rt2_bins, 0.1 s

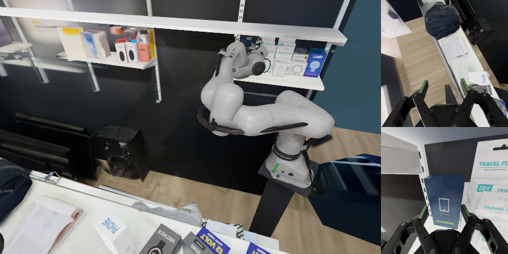R 451 -895 362, 56 -82 -11, -83 -56 0, 91. L 354 533 394, 51 -2 -86, 1 -100 2, 91. Camera -55 363 814, 47 -62 -63, -80 -60 0

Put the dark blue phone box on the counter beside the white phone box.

0 130 128 128 128 128 127 0 128 128 128 128 128 128 1
